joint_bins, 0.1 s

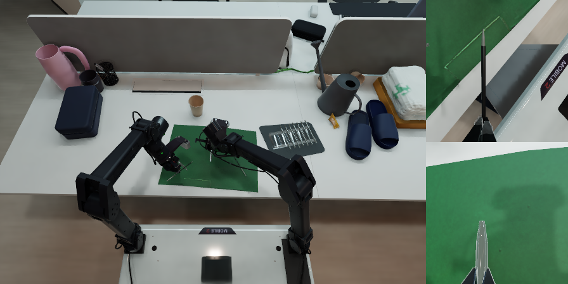R joints 44 113 87 -30 12 48, 392 16 79, 51 22 -83, -6 -95 -29, 8. L joints -17 93 79 -78 28 29, 244 148 133, -22 -43 -87, -64 -61 46, 2. Camera -102 11 958, 49 0 -87, 0 -100 0

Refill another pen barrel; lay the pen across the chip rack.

125 116 112 137 127 135 0 120 131 130 133 128 119 0
